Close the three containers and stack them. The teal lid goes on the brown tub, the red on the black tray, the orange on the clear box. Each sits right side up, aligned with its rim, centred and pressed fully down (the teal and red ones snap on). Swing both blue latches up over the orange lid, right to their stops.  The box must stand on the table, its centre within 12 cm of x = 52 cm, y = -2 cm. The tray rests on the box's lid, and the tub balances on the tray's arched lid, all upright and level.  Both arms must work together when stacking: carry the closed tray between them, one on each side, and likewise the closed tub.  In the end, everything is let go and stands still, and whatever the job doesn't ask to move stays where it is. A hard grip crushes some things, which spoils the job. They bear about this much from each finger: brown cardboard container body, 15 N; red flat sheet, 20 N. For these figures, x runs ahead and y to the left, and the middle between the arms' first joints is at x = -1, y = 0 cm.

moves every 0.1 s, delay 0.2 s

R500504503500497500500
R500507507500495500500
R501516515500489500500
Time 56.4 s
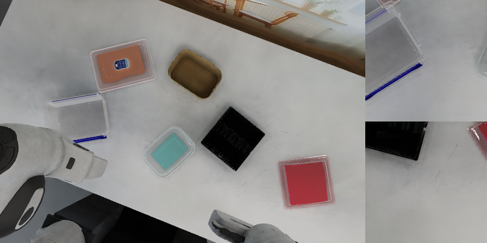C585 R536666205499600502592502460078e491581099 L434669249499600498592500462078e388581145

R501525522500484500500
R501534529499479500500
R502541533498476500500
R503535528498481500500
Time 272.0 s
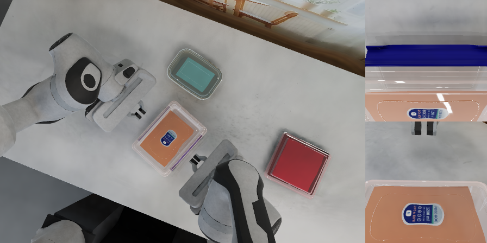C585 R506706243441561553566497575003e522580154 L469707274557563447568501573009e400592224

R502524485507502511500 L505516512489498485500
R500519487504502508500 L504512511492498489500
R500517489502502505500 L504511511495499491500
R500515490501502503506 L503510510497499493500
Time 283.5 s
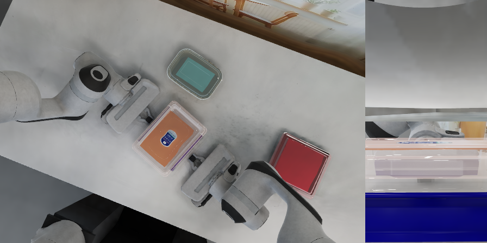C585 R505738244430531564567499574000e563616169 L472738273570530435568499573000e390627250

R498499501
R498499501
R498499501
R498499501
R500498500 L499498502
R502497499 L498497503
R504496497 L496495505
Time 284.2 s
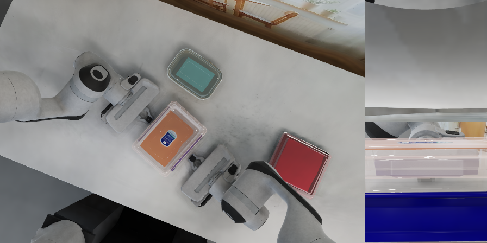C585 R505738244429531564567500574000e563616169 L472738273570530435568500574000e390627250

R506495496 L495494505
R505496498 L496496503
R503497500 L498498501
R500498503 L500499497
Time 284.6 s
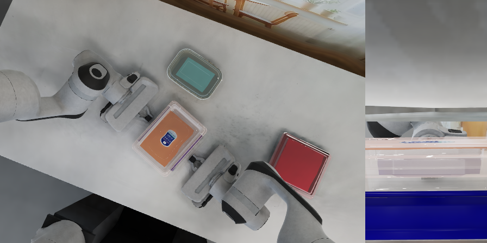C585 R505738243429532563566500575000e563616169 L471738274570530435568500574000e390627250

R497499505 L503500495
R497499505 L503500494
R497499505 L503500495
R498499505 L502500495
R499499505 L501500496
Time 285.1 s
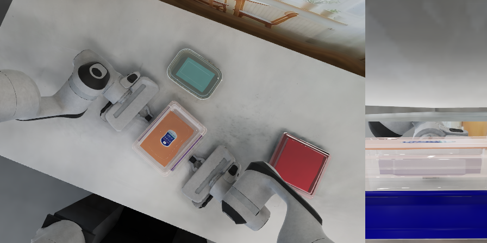C585 R505738243429532562566500575000e563615169 L472738274570530435568500573000e391627250

R499499505 L500500496
R500499505 L500500496
R500499505 L500500496
R500500505 L500500496
R500500505 L500500496
R500500505 L500500497
R500500505 L500500498
R500500505
R500500505
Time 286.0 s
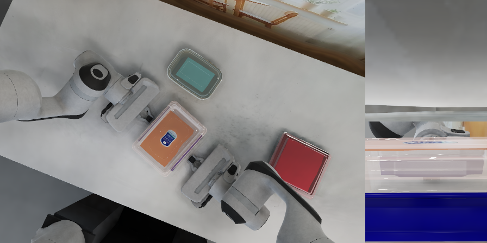C585 R504738243429532562566500575000e563615170 L472738273570529435568500573000e391627250

R500500504
R500501502
hold
hold
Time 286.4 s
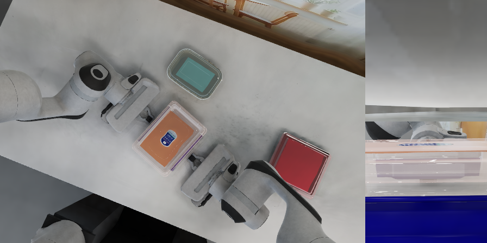C585 R504738244429531563567500575000e563616170 L472738273570530435568500573000e391627250

hold
hold
hold
hold
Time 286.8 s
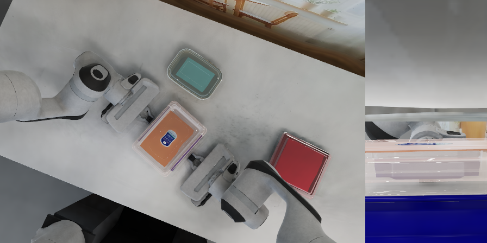C585 R504738244429531563567501574000e563616170 L472738273571530436567500574000e390627250

R502498498 L498498501
R503497497 L497497502
R505496495 L495496503
R507495494 L494495504
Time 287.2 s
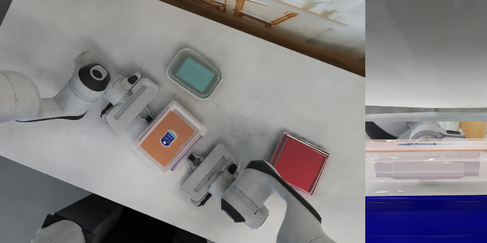C585 R504738244429530564567500574000e563616170 L472737273571530436567500574000e390626249

R506496494 L496497502
R504498495 L498500500
R500499497 L502501496
R497499499 L504502494
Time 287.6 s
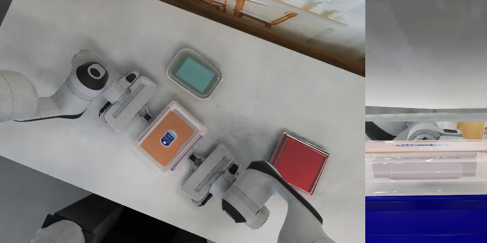C585 R505738244430530564568500574000e563616169 L471737275571531437567499574000e390626249

R496499499 L504502494
R496500499 L504502496
R497500499 L503503499
R497500499 L502503500
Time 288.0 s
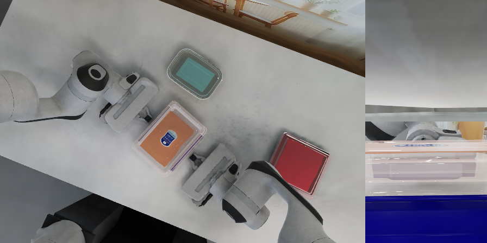C585 R505738244430530564567500574000e563616169 L472737273571530436567500574000e390625249

R498500499 L501503500
R498500499 L501503500
R498500499 L501503500
R498500499 L501503500
R498500499 L501503500
R498500499 L501503500
L501503500
L501503501
L501503501
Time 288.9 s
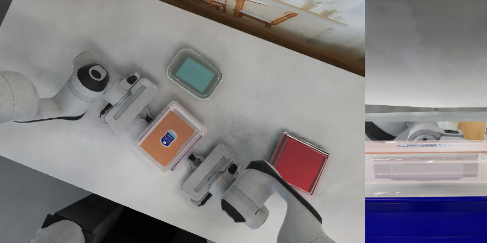C585 R504738244429530564567500574000e563616170 L472737273571530436567500574000e390625249

L501503501
R501500499 L501503501
R503499497 L500501502
R504498496 L498499503
R505497495 L496497505
R507495494 L495495506
R506496494 L495496506
R505497495 L496497505
R502498497 L498498502
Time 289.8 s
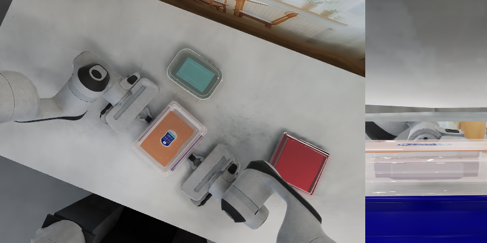C585 R505738244429530564567500574000e563616170 L472737273571530436567500574000e390625249

R499499499 L500499500
R498499499 L501499499
R498499499
R498499499
R499499499
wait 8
R498498501499500499500 L502498498
R497498503 L503498497
R495498505 L505498495
R494498506 L507498494
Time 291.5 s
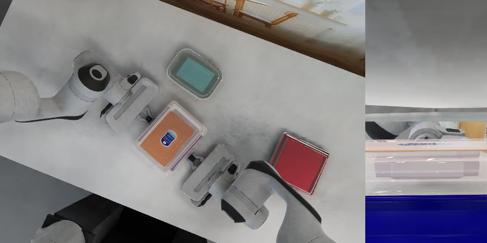C585 R504738244429530564567500574000e563616170 L472737273570530436568500574000e390625249

R493498507 L507498493
R494499508 L507499494
R495500508 L507499494
R496500509 L507500494
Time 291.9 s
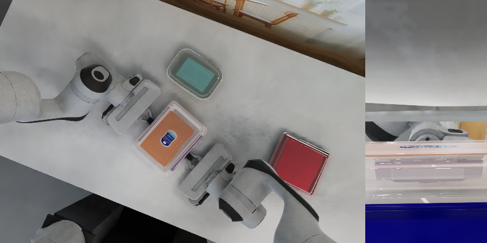C585 R502738245429530564567500574000e562616171 L474736271570529435568500573000e391625249

R496501510 L507500495
R496501511 L507501494
R497501510 L506501496
R499501508 L504501497
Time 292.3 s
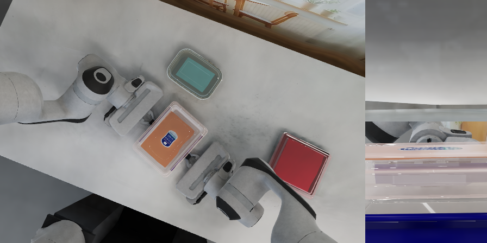C585 R500737246429530564567500574000e561616172 L476736270570529435568500573000e391625249

R500501507500500499500 L503501497
R501501506 L502502498500499500500
R501500506501500500500 L502502498
R501500505 L502503498500499499500
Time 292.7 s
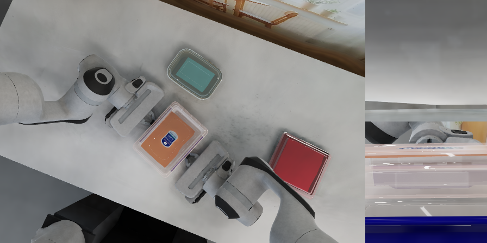C585 R500737247429530564567500574000e561616173 L476736269570529435568500573000e391625249

R501498505502500501500 L501502499499499498500
R502497505502500502500 L501502499
R503495504503500503500 L500499500498499497500
R504493502503500503500 L498497501498499496500
R504494502503500502500 L498497501498499497500
R504495501 L498497502498499497500
R503497500 L499498502499499497500
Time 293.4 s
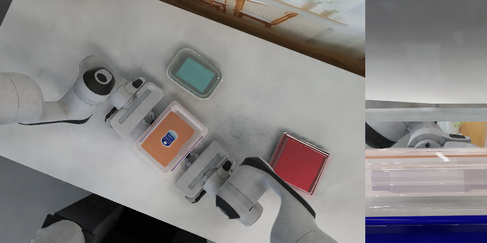C585 R500736247429528565568500574000e561616172 L476736269571527435568500574000e391625249

R502497500 L499498502
R502497500 L499498502
R502497500 L499498502
R502497500 L499499502
R502497500 L500499502
R502498500
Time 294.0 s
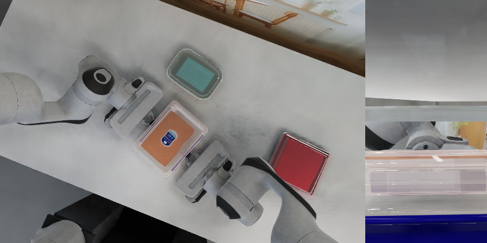C585 R500736247429527565568500574000e561616172 L476735269571526435568500574000e391626249

R502498499 L501500502
L502499502
L501500502
R498500499 L501500502
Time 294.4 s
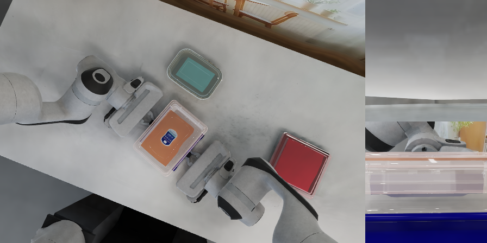C585 R501735247429527565567499574000e562616171 L476735269572525435567500574000e390626249

R497500499 L501500502
R498500500 L501500502
L501500502
L501500502
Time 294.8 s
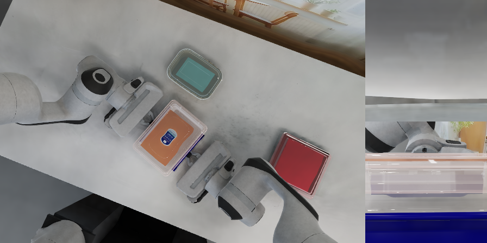C585 R501735247429526565567498574000e562616171 L476735269572525435567500574000e390626249

hold
R501500498 L498500503
R504500496 L495499505
R506499494 L493499506500500501500
R507499493498500500500 L492499506
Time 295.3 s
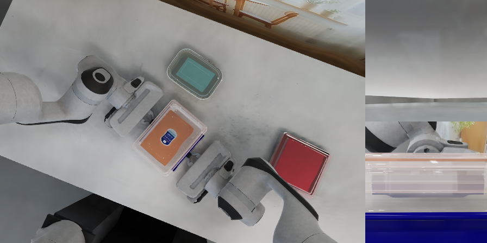C585 R501735247429526565567498574000e562616171 L476735270572525435567499574000e389626249

R506499495 L493500504
R506498494 L492500504501501502500
R506497494 L492500504501502503500
R506497495 L493500502501502503500
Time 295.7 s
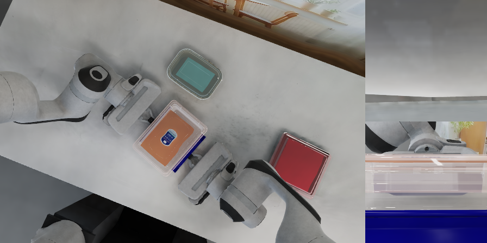C585 R502735246429526565567498574000e563616170 L474734272573524436566499575000e389627249

R505497496 L493501501501502503500
R504497497 L494501499501502503500
R503498498 L494502498500503503500
R502498498 L494502498500503503500
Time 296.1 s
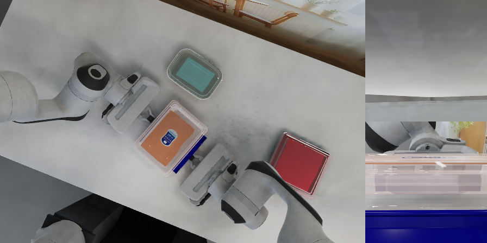C585 R503735245429526565567498574000e563615169 L474734273574524437566498575000e388627249

R502498498 L494502498500503503500
R501499498 L494502498501502503500
R501499498 L494502498501502503500
L495502498501502503500
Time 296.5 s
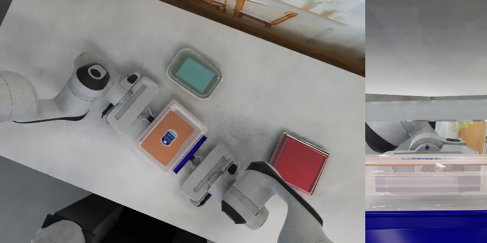C585 R504735245429527565567499574000e563615169 L474734273573524436566498575000e388627249

L495502498501502503500
L495502498501502503500
L495502498501502503500
L495502498501502503500
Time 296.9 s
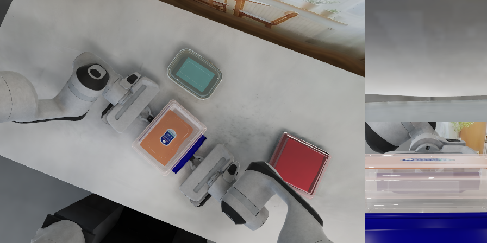C585 R503735245429527565567499574000e562614169 L474734273573524437566498575000e388627249

L496501499500502503500
L498500499
hold
R499502501 L500498500
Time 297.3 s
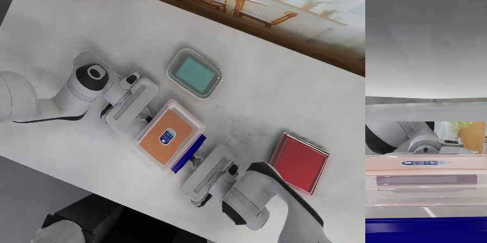C585 R504734244429527565567499574000e562614169 L472735273572525436567498574000e388627249

R499501501 L500498500
L500498500
L501498500
L501498500
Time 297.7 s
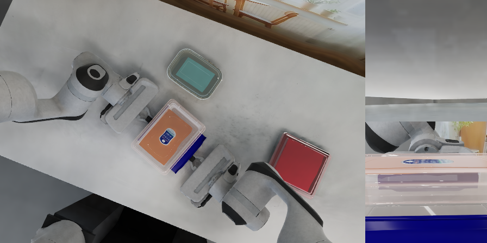C585 R504734244428528564567500574000e562613169 L472735273572526436567499574000e388626249

hold
hold
hold
hold
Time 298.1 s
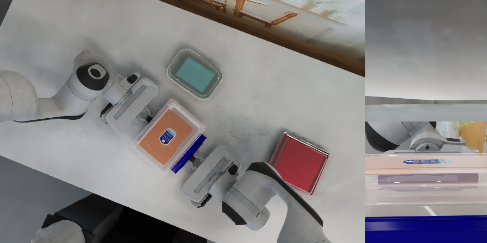C585 R504734244429528564567500574000e561613169 L473734273571527435567500574000e389626249

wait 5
R502501500 L498500502
R503501499 L495500504501499500500
R505501497499500499500 L493500506
R506501496 L491500508
R505500497 L492499506
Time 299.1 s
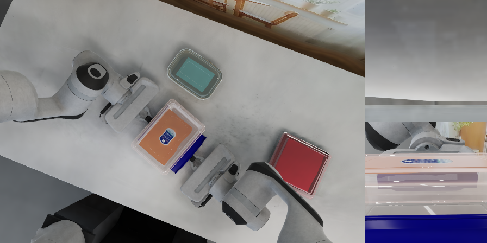C585 R504735244429528564567499574000e561613169 L472735273571527435567500574000e389626249

R505499497 L492499506
R505499496499499499500 L491499506501499500500
R505499496 L492499505
R505499495 L491499505
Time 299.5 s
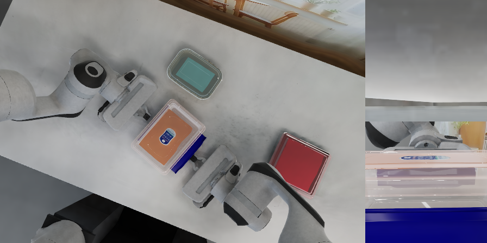C585 R506735243429529564567499575000e561613169 L470735275572528436567500575000e389626249

R506499495 L491499506
R504499496 L493499505
R503498496 L495499503
R502498497 L497499502
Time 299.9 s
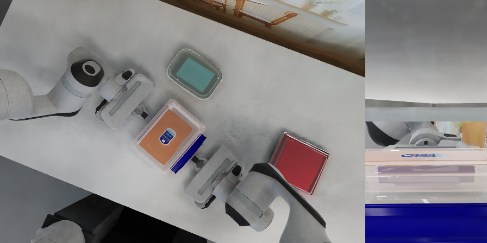C585 R507735243428530563566499575000e561612168 L468735276572528436566500575000e388626249

R501498497 L498500500
R501498497 L498500500
R501498497 L498500500
R501498497 L498500500
R501498497 L498500500
R501498497 L498499500
R501498497
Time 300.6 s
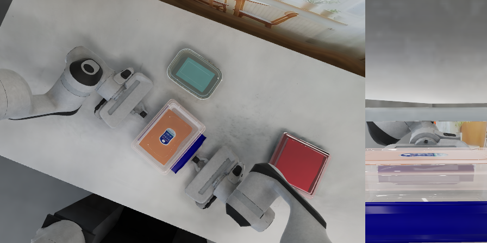C585 R507735243428530563566499575000e561612168 L468735277572528436566500575000e388626249

R500498497
R500499497
R499499498
hold
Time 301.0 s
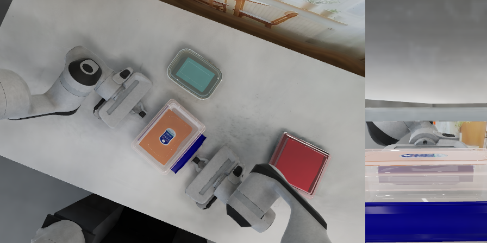C585 R508735242428530563566500575000e561612168 L467735277572528436566500575000e387626249

hold
hold
hold
hold
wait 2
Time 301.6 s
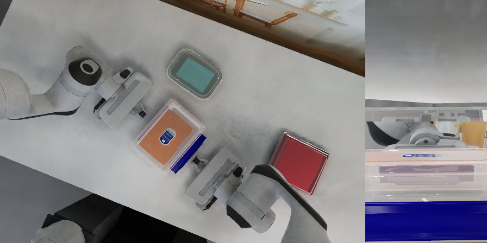C585 R508735242428530563566500575000e561612168 L467734277572528436566500575000e387626249

hold
R500503500500499499500 L500503500501499501500
R501508500 L500504500
R498509502499499499500 L502505498
R496510505 L505506495
R496510505 L505506496
R494511507 L507506495
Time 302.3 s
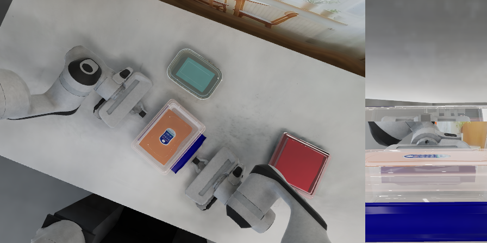C585 R507735242428530563566500575000e561612168 L467734277572528436566500575000e387626249

R492511509 L508506495
R492511510 L508506496
R492512512 L509506495
R492512513 L510506495
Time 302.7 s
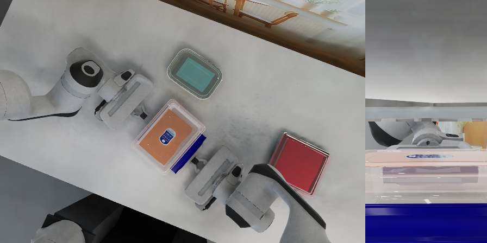C585 R506735242427529562565500576000e561612168 L469735275572528436567500574000e387625249

R493512513 L509506496
R495512512498502498500 L507506497
R496512511498503498500 L506506499
R498512510498503498500 L505506500
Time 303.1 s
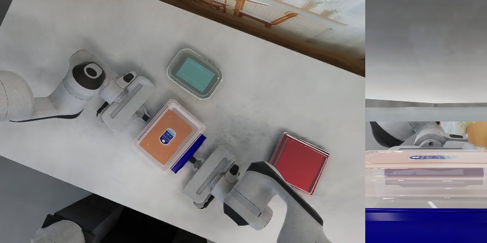C585 R504735243426529561564499577000e560612169 L470735273571528436567500574000e387625249

R498512509499502498500 L505506501
R498512508499502498500 L505505501
R498512508499502498500 L505505501
R498512508499502498500 L505505501
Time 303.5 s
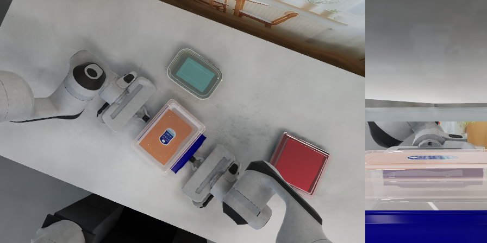C585 R504735243427529561564500577000e560613170 L470735273571528436567500574000e387625249

R498512508499502498500 L504505501
R498512508499502498500 L504505501
R498511507 L504505501
R498508505 L504504501
R500505503 L504504501
R501502501 L504504501
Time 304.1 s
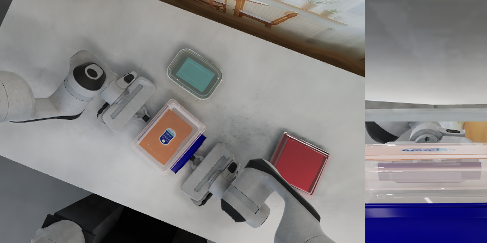C585 R503737245428531562565500576000e561614171 L470735273571529436567500574000e388625249

R502500500 L504504501
R503499499 L504503500
R503498499 L503502500
R503498499 L501502500
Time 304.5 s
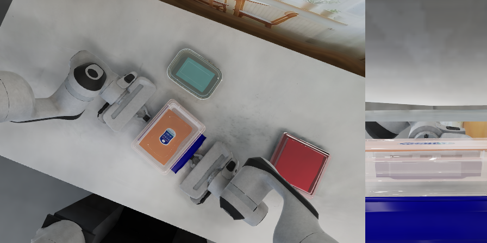C585 R503738246428531562565500576000e561616172 L471736274572529437566500575000e388625249

R502498499
R502498498
R502498498
R502498498
R502498498
R503497497 L498499501
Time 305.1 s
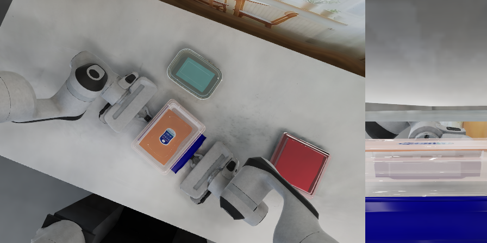C585 R503738246428531562566500576000e561616172 L471736274572529437566500575000e388626249

R505496496 L497497502
R506495495 L496495503
R507494494 L495493504
R507495494 L495494504
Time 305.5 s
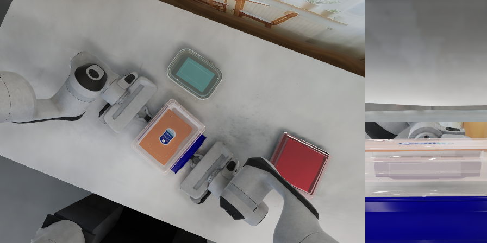C585 R503738246428531562566500576000e561616172 L471736274572529437566499576000e388626249

R506497494 L495495504
R503498496 L498496501
R501498498 L500496499
R500498499 L501496499
R500498499 L501496499
R500498499 L501496499
R500498499 L501496499
R500498499 L501497499
R500498499 L500497499
R500498499 L500497499
R500498499 L499497499
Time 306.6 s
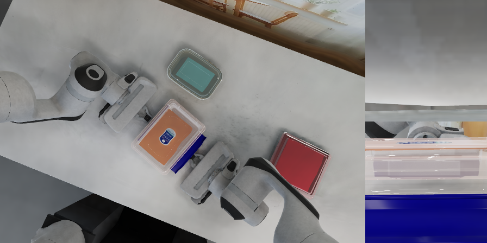C585 R504738246428531563566500575000e561616172 L471736274572529438565499576000e388626249

R500498499 L499497500
R501498498 L499497500
R501498498 L499497500
R501498498 L499497500
R501499498 L499497500
R501499498 L499497500
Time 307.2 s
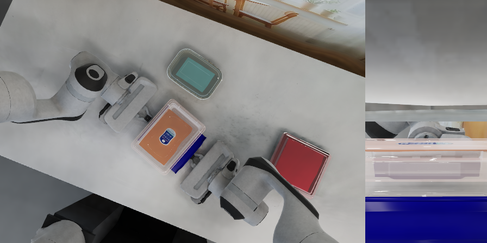C585 R504738246428531563566499576000e561615172 L471736274572529437566499576000e388625249

R500499498 L499497499
R499499499 L501497497500501501500
R497498501 L503498496500501502500
R495498502 L504498494
R494499504 L506500494
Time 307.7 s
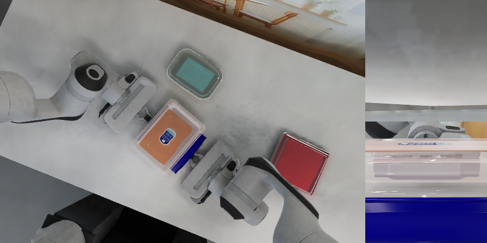C585 R503738246428531563566499575000e561615172 L471735274572530437566499575000e388625249

R494499505 L506501494
R494499506 L507502494
R495499507 L507502495
R495499508 L507502495
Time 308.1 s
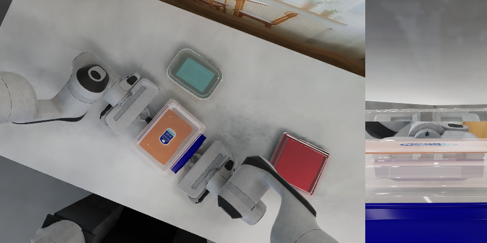C585 R501738247428531562565499576000e560615173 L473735272571529436567499574000e389624248

R495499508 L507502495
R495500508 L507502495
R496500506 L505502496
R498501504 L504503498
